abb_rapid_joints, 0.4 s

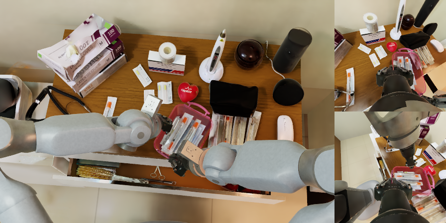R joints -107 -70 60 133 122 -7 6, 332 -5 89, 22 44 -87, 89 -45 0, 6. L joints 141 54 -89 -113 -143 20 -41, 468 1 61, 37 -31 -88, -46 -88 11, 6. Camera 86 -5 1305, 31 1 -95, 3 -100 0
T_ROB_R: MoveAbsJ [-107.1,-70.5,60.0,132.5,121.9,-6.9,6.4], vmax, fine, tool0;
T_ROB_R: g_MoveTo 6.3;
T_ROB_L: MoveAbsJ [140.8,53.8,-89.4,-113.2,-142.6,19.9,-41.2], vmax, fine, tool0;
T_ROB_L: g_MoveTo 6.2;

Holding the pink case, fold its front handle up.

T_ROB_R: MoveAbsJ [-107.4,-69.3,60.0,131.3,121.1,-8.3,5.4], vmax, fine, tool0;
T_ROB_R: g_MoveTo 4.3;
T_ROB_L: g_MoveTo 0.0;
